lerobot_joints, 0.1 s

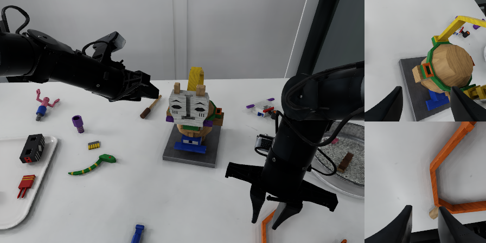R joints 21 96 -55 15 63 34, 218 -160 70, -24 13 -96, -38 -92 -3, 24. L joints -13 109 -79 -62 37 50, 455 63 164, 44 -64 -63, -47 -77 44, 49. Camera -2 -21 470, 76 1 -65, 0 -100 -1
{"right_j1.pos": 21.5, "right_j2.pos": 96.3, "right_j3.pos": -54.7, "right_j4.pos": 15.3, "right_j5.pos": 63.4, "right_j6.pos": 34.3, "right_grip.pos": 24, "left_j1.pos": -13.4, "left_j2.pos": 109.0, "left_j3.pos": -79.0, "left_j4.pos": -62.1, "left_j5.pos": 37.0, "left_j6.pos": 50.0, "left_grip.pos": 49}

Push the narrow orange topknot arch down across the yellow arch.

{"right_j1.pos": 24.4, "right_j2.pos": 97.5, "right_j3.pos": -54.4, "right_j4.pos": 10.3, "right_j5.pos": 62.7, "right_j6.pos": 31.3, "right_grip.pos": 23, "left_j1.pos": -13.0, "left_j2.pos": 106.5, "left_j3.pos": -78.3, "left_j4.pos": -60.3, "left_j5.pos": 36.9, "left_j6.pos": 55.3, "left_grip.pos": 50}
